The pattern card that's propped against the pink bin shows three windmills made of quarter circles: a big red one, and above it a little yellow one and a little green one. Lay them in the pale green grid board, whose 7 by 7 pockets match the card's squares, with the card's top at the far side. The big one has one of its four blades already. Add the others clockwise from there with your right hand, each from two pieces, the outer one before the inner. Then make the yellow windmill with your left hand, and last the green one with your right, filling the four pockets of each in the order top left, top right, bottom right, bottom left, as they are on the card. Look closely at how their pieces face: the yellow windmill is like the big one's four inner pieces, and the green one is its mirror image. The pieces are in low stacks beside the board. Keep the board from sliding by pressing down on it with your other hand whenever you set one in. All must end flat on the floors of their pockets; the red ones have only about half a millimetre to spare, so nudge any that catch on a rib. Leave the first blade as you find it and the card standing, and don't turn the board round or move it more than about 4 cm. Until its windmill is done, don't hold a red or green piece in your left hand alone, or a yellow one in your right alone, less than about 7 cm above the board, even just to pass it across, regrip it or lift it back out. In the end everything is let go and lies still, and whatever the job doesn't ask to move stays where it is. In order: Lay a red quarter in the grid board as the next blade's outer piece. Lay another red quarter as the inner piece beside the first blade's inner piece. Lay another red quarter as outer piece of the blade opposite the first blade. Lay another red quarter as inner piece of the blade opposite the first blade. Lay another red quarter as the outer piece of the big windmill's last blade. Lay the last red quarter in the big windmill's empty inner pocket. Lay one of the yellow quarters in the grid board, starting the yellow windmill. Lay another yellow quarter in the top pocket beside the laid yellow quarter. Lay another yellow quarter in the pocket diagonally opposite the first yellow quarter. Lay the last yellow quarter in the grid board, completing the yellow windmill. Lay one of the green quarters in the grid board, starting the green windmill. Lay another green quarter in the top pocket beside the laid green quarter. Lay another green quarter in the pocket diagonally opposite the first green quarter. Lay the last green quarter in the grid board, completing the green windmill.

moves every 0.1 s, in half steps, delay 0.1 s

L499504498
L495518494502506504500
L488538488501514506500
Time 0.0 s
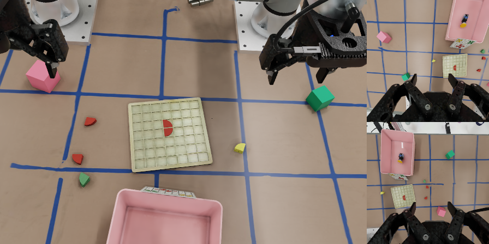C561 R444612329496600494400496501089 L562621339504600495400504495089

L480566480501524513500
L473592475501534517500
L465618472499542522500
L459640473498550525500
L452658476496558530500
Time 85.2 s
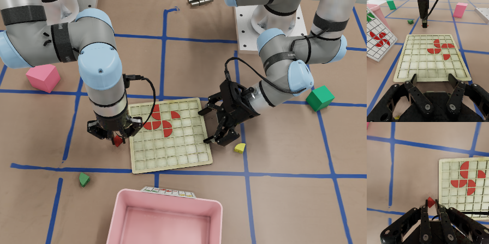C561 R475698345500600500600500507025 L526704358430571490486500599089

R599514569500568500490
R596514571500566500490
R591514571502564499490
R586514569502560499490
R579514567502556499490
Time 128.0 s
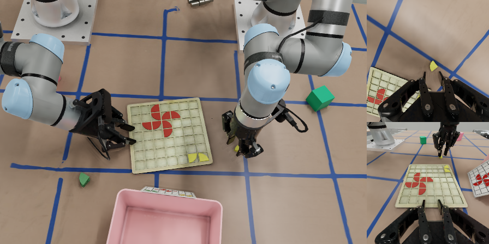C561 R481702350570571512516500401040 L553700343500600500553500415039

L520502504500508500500
L512500501
L506498499
L504498498
hold
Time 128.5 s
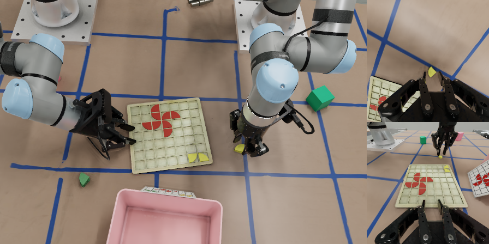C561 R481702350570571512516500401040 L555700344500600500550500413039

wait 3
L500504500
L501514502500498500500
L501520502
L501518502
L499516503
L499510503
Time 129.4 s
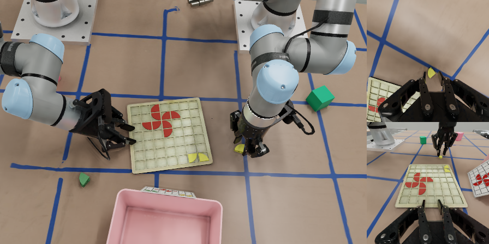C561 R481702350570571512516500401040 L556701343500600500550500414039

L499508503
L499506503
L499504503
L501504502
hold
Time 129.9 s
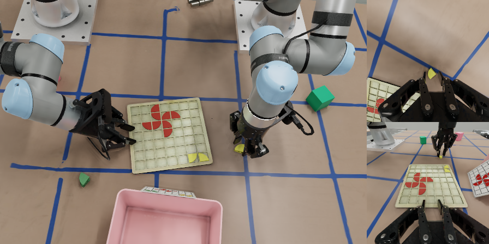C561 R481702350570571512516500401040 L556702344500600500551500414039

hold
hold
hold
hold
L499498498500500500461
L499498498500500500461
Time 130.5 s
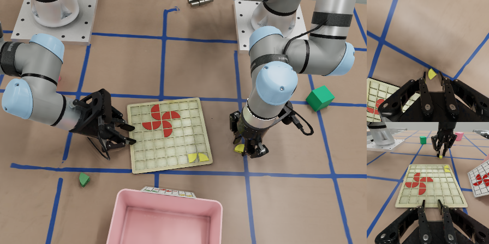C561 R481702350570571512516500401040 L556703344500600500551500414039

L499498498500500500461
hold
L499498498500500500476
L500500500500500500477
L500494500500500500477
L500490500
L500478500
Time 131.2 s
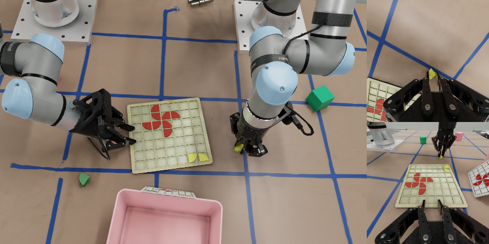C561 R481702350570571512516500401040 L556702344500600501551500414023

L500464500
L500450500
L500440500
L500450500
L500464500
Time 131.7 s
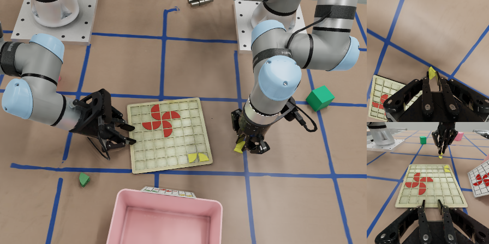C561 R481702350570571512516500401040 L555696344500600501551500414023

L500478500
L500488500
L500494500
hold
hold
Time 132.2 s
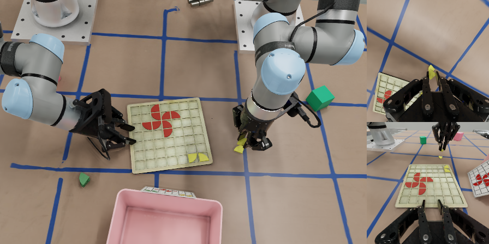C561 R481702350570571512516500401040 L555693344500600500551500414023

L500504500
L500504500
L500504500
L500504500
L501506502
L501504502
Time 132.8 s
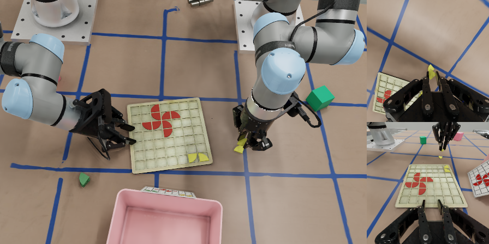C561 R481702350570571512516500401040 L555693344500600500551500414023

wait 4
L500500500
L497500499500494500490
L493500499500490500490
L490502498500482500490
L486502498500476500490
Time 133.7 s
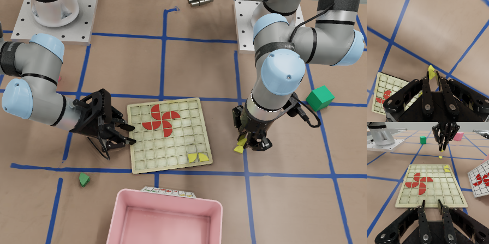C561 R481702350570571512516500401040 L555694344500600501553500415023

L480502496500468500490
L475502494498462501490
L473504493498454501490
L468504493498448501490
L465504492500442500490
